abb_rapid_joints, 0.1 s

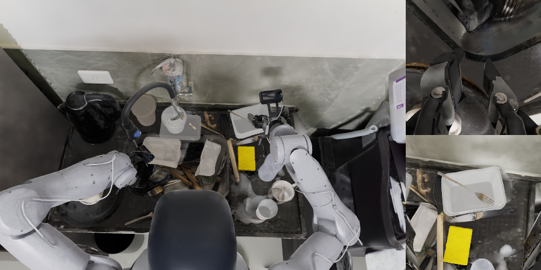R joints -18 -42 54 -109 -37 31 80, 561 -241 280, 80 12 -59, 15 -99 1, 121. L joints 115 56 -108 -121 -28 7 -41, 363 258 76, 16 7 -99, -67 -73 -15, 18. Camera 59 -27 1173, 42 1 -91, 3 -100 0
T_ROB_R: MoveAbsJ [-18.2,-42.0,53.5,-108.6,-37.2,30.8,80.5], vmax, fine, tool0;
T_ROB_R: g_MoveTo 120.6;
T_ROB_L: MoveAbsJ [115.5,56.2,-108.4,-121.2,-27.7,6.9,-41.2], vmax, fine, tool0;
T_ROB_L: g_MoveTo 18.2;

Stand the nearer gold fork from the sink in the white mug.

T_ROB_L: MoveAbsJ [127.0,66.5,-116.9,-117.0,-26.8,9.2,-37.8], vmax, fine, tool0;
T_ROB_L: g_MoveTo 16.9;
